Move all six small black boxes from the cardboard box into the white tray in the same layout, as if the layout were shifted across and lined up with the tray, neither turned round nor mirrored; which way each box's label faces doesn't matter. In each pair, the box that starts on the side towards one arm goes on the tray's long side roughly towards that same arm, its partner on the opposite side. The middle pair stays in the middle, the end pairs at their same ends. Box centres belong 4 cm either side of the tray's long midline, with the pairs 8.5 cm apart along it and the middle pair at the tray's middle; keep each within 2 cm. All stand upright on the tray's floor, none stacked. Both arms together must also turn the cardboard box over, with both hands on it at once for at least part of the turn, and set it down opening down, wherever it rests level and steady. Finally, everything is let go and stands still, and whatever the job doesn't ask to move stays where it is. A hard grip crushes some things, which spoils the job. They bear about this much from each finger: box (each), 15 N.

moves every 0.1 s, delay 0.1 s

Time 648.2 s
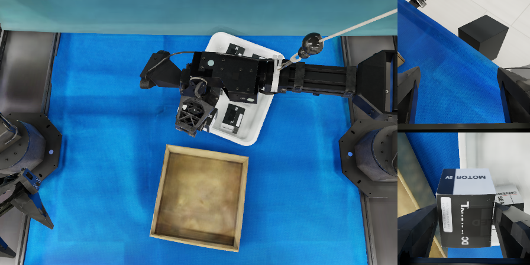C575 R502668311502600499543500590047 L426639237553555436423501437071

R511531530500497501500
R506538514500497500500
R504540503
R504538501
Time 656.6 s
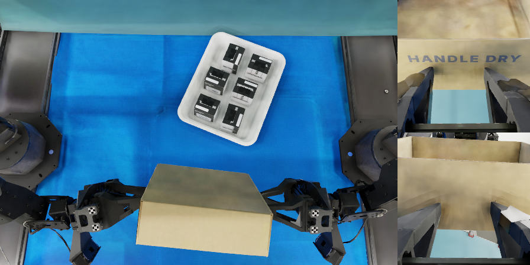C575 R527647252400502496500415447045 L475644255599495509500587550046

R491509504525497497500 L503519495529506508500
R491511504526498497500 L503521498529505508500
R491514506526498496500 L503526501528505510500
R492517506525498496500 L503528505528504510500
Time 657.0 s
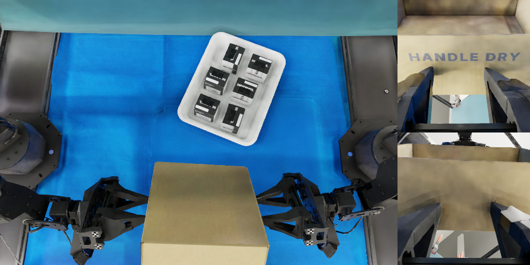C575 R527653249401510489502438422045 L474650250600504498499564577046

R492522509525498494500 L504531509528503511500
R492524510525498493500 L504534512528502512500
R491527514525498491500 L503538514526502515500
R491529516524499490500 L503540517525501516500
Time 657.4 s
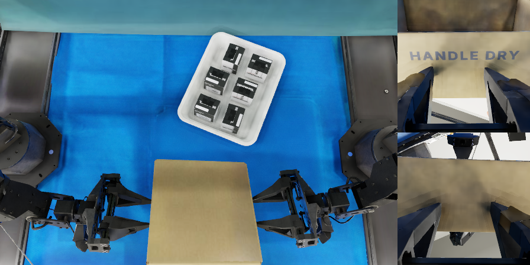C575 R527664249404525487504466406045 L474660249598520494498536593046

R490532519523500488500 L503544520524501518500
R489534519521500487500 L503546522522501520500
R489530516516500487500 L502542520517500519500
R489526513512501488500 L501536517513499517500
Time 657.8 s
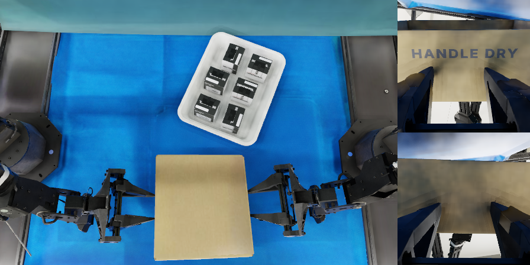C575 R527679255411545494503493400045 L474676253590543499497509600046

R490518509508501491500 L502528514509498513500
R490513507505501494500 L502523512506498510500
R490506505502501498500 L502516510504498506500
R490501503 L503511509503498503500
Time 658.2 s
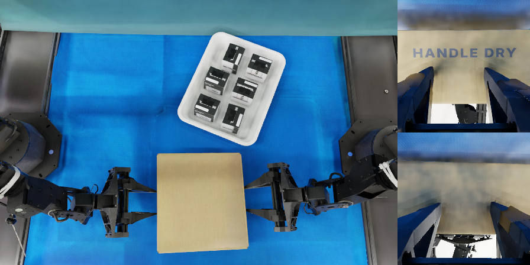C575 R527687257417556497503500400045 L473684255583556502497501600046

R493499501500500501500 L500508505502499502500
R497500500500500500500 L498507503502500502500
R500497500 L496503503
R504495501 L492502504
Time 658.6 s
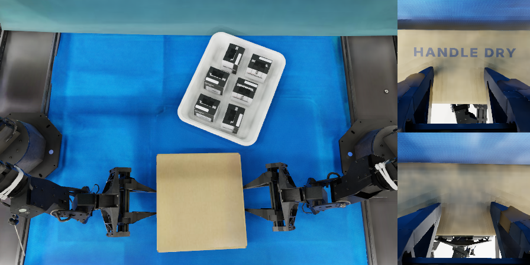C575 R527688257418557497504501400045 L473686255582557502497501600046

R503495501 L492502503
R502497500 L493501503
R501498501 L493503502
R501498502 L493504502
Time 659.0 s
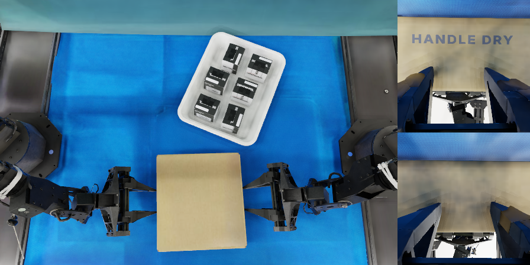C575 R528687257417556497503500400045 L473685256582557503495501600046

R501498501 L493504502
R501498501 L493504503
L495503501
L497502501
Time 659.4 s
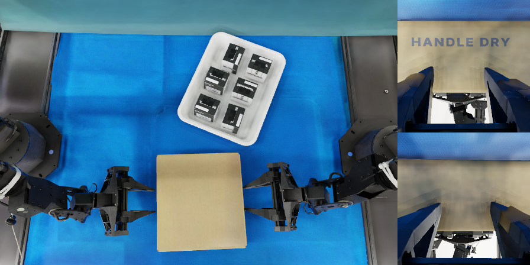C575 R528686257417556498503500400045 L472686256582558503496499600046

hold
hold
hold
hold
R505489500500500500521 L495489499500500500522
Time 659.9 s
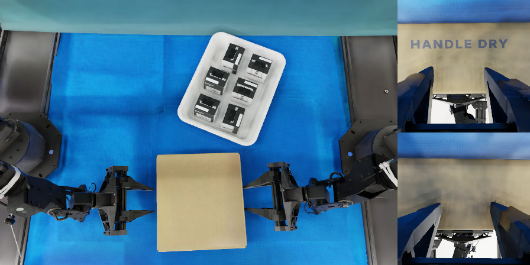C575 R528686257417556498503500400045 L471686257582558504496499600046

R510479500500500500521 L490479500500500500522
R516466500499500500513 L484465498499500500513
R520460501 L480458498
R520462500 L480460498
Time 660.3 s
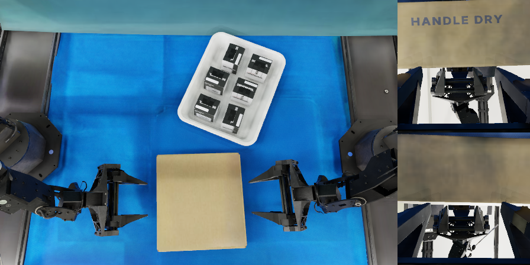C575 R532675258417555498505503400065 L467675257582557504497496600066

R518467500497502499500 L482466498497499501500
R513479500497502498500 L488477499497499501500
R508487499497502498500 L493485499497498500500
R503494499 L497493499
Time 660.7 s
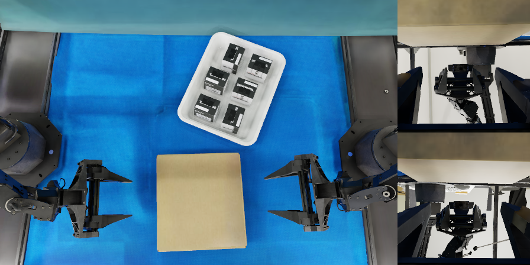C575 R538666258417556498504502400065 L461666257582557504497498600066

R499497497 L499497498
R497498497 L501499497
R496498497 L501500497
R496498497 L501500497
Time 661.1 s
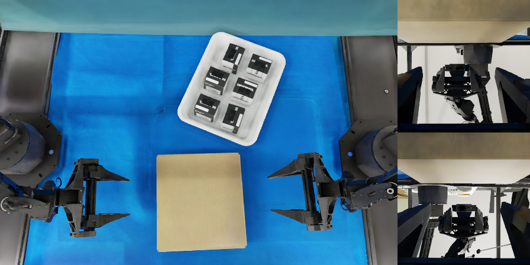C575 R539666259418557498503501400065 L461665257582557504496499600066

R496498497 L501500497
R497499498 L501500497
R498499498 L502500498
L502500498
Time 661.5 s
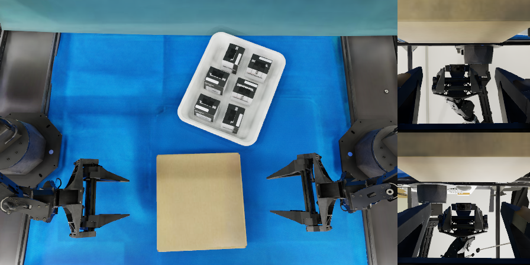C575 R538665258417556498503501400065 L461665257582557504496499600067

L501499499
hold
hold
hold
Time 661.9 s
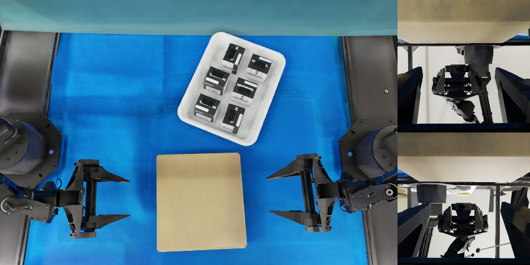C575 R538665258417556498503501400065 L461665257582557504496499600067

hold
hold
hold
hold
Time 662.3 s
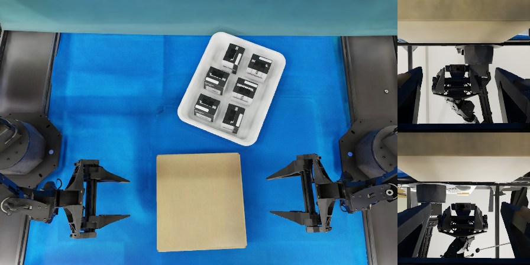C575 R538665258417556498503501400065 L461665256582557504496499600067

hold
hold
hold
hold
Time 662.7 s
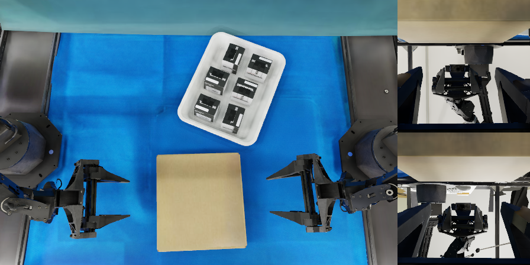C575 R538665258417556498503501400065 L461665256582557504496499600067

hold
hold
hold
hold
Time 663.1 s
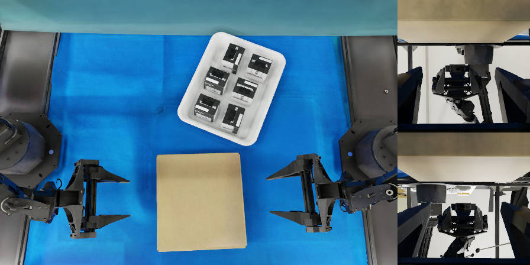C575 R538665258417556498503501400065 L461665256582557504496499600067

done
